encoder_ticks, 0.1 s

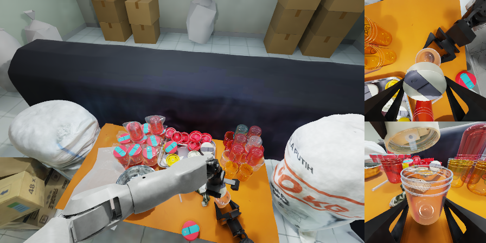R joints 18 -4 5 64 -1 40 15, 409 -143 40, 93 36 -8, 36 -93 1, 71. L joints 38 20 -78 -81 -16 31 60, 438 -108 152, -10 -29 -95, -93 37 -1, 81. Torso joints -519. Base. Camera 158 60 965, 66 1 -75, 0 -100 0
2257,2003,2109,2779,2038,2506,2222,71,2484,2280,1163,1121,1868,2404,2725,81,-519,0,0,2048

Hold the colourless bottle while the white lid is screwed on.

2257,2003,2109,2779,2038,2506,2222,30,2460,2268,1164,1141,1876,2382,2708,40,-519,0,0,2048
